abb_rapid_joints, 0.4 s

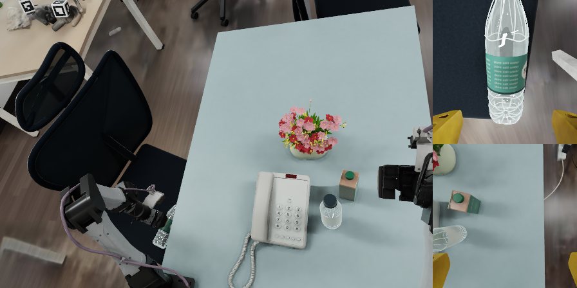R joints -12 76 98 -85 -6 -10, 269 -345 318, 47 2 -88, 1 -100 -2, 94. L joints 39 127 51 -14 2 53, 234 493 -125, 2 -2 -100, -25 -97 2, 69. Camera 3 -203 974, 43 37 -82, 18 -93 -33
T_ROB_R: MoveAbsJ [-11.7,75.6,97.6,-84.6,-6.2,-9.8], vmax, fine, tool0;
T_ROB_R: g_MoveTo 94.0;
T_ROB_L: MoveAbsJ [38.6,126.9,51.0,-14.0,2.2,53.0], vmax, fine, tool0;
T_ROB_L: g_MoveTo 69.5;

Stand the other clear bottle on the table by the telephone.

T_ROB_L: MoveAbsJ [37.2,131.6,52.1,-10.8,0.3,52.4], vmax, fine, tool0;
T_ROB_L: g_MoveTo 69.6;
